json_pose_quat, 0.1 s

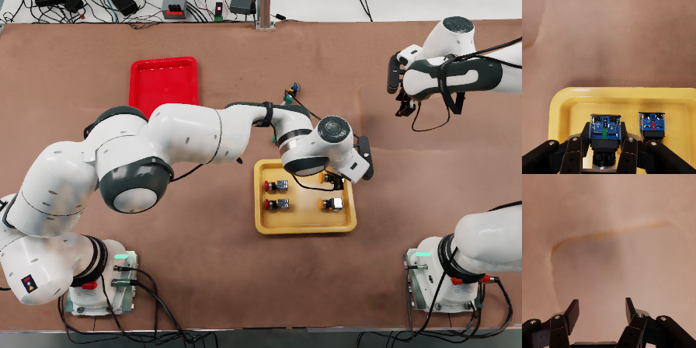R 495 -450 113, 0 0 -100, 98 -19 0, 62. L 250 -219 82, 1 -25 -97, -100 -3 0, 38. Camera -93 27 1032, 35 0 -94, -1 -100 -1
{"right": {"position": [0.495, -0.450, 0.113], "rotation": [0.000, -0.770, -0.638, 0.000], "gripper": 0.062}, "left": {"position": [0.250, -0.219, 0.082], "rotation": [0.088, 0.711, -0.692, 0.091], "gripper": 0.038}}

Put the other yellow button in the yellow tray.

{"right": {"rotation": [0.001, -0.770, -0.638, 0.001]}, "left": {"position": [0.249, -0.221, 0.081], "rotation": [0.090, 0.710, -0.692, 0.090], "gripper": 0.000}}
